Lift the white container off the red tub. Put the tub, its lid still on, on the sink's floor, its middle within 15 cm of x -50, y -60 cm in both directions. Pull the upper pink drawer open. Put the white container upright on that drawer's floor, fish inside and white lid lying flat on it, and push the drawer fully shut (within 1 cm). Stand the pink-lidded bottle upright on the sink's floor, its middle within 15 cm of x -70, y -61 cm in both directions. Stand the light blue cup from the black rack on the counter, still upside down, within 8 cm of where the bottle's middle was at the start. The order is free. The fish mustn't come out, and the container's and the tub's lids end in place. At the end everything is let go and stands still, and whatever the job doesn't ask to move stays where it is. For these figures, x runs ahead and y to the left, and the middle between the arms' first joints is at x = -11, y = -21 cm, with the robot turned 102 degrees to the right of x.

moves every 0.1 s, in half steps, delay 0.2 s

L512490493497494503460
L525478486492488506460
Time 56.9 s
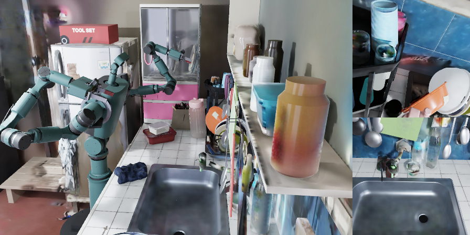C520 R428596565593534489489498401086e335622529 L523595773593536488499472404086e490633774

L539466478485480510465
L552458469482472514483
L555454467484472514493
L555452467484472514500
L555452467481472516500
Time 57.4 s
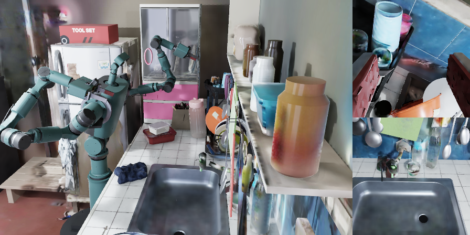C520 R428596565593534489489498401086e335622529 L535587768588547502523461411037e488624770

L553452467481472516500
L553450467484472514500
L551450466484472512500
L536460475487480509500
L524468482492488506500
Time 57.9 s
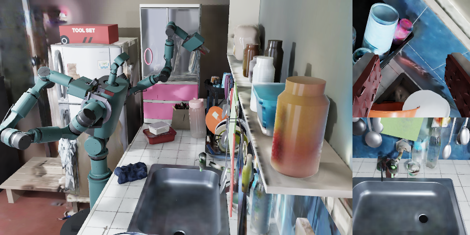C520 R428596565593534489489498401086e335622529 L551576760577562517553453430036e481605763

L511480491495492503500
L499488496
L501496498
hold
L501496498
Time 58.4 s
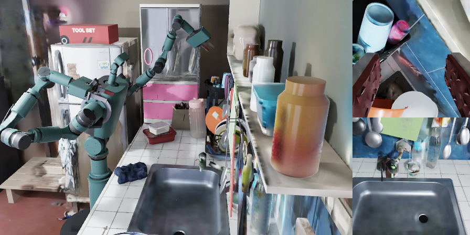C520 R428596565593534489489498401086e335622529 L554573758574565519559453435036e474593760

L501496498
hold
L501506498500498500500e501504498
L504524495499490504500e497504489
L504546493499478510500e489498478
L501564496500466515500e482496468
L496574501503458513500e479496463
L490576508506454510500e478500461
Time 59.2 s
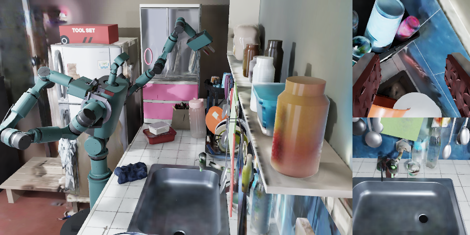C520 R428596565593534489489498401086e335622529 L554582757565570530572456446036e472593756

L483576518508452508500e476500460
L474570526511452505500e476502460
L469558531512454501500e478504465
L469546531511460499500e481500472
L474532526511470499500e485498479
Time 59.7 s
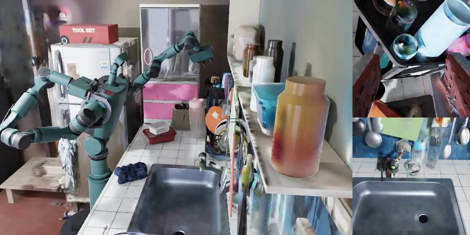C520 R428596565593534489489498401086e335622529 L549602762540569560591463482036e466593746

L484514514507484498500e492500490
L495504505e497500495
hold
hold
hold
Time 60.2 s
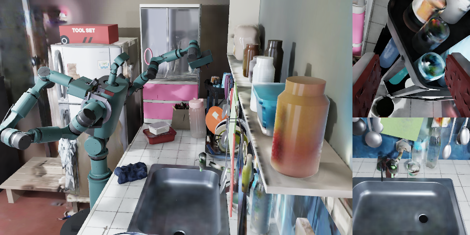C520 R428596565593534489489498401086e335622529 L545606766531566568593463494036e462593741

hold
L497508495499506504509e479490486
L492514492497514510510e455478473
L483520485496526515500
L479530480493536519500
L474534474490542522500
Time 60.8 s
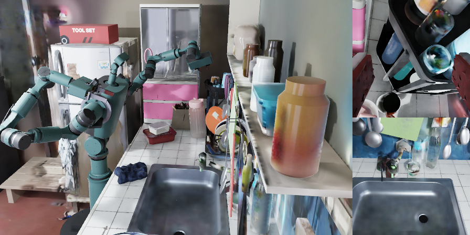C520 R428596565593534489489498401086e335622529 L543610764533570563594471483045e455590738

L470540473491548526500
L469542471491550526500
L469542471489548526500
L469542471489548526500
L469542471491550526500
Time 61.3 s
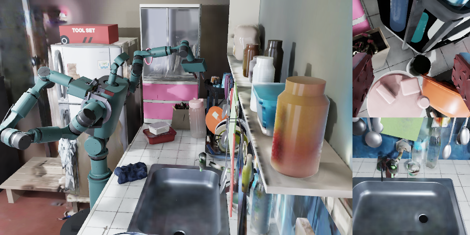C520 R428596565593534489489498401086e335622529 L536622757537584539582490443045e439581733

L473538476492544523500
L477534479492536521500
L483522485494524515500e501474527
L490514491495516509500e502480523
L495506496499508504500
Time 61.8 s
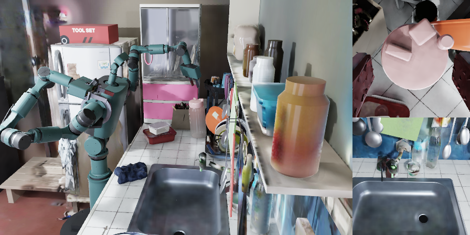C520 R428596565593534489489498401086e335622529 L529632750529594520556500417045e434575737

hold
hold
hold
L499506502499508502500
L498514506499516502500
L497524510499526504500
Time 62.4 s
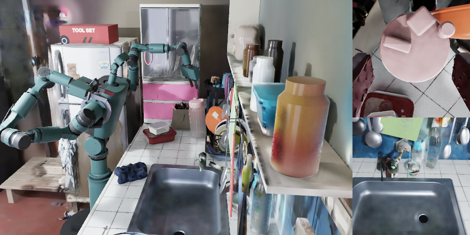C520 R428596565593534489489498401086e335622529 L528634750529594517549501413045e434571741

L494532513498536506500
L491540516496546505500
L491544516496552505500
L494538515498544506500
L494532513498536506500
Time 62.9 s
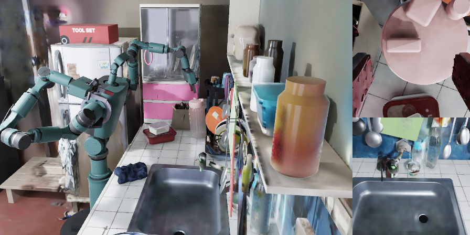C520 R428596565593534489489498401086e335622529 L527644753528596505514501401045e433567747

L499528510499526504500
L505526505499516502500
L512524501499508502500
L515524500
L515522500
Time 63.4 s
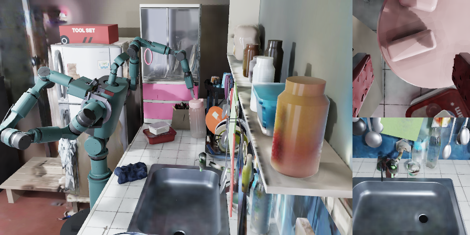C520 R428596565593534489489498401086e335622529 L527651755525597498492500400045e437564755

L515520500
L508510500
hold
hold
hold
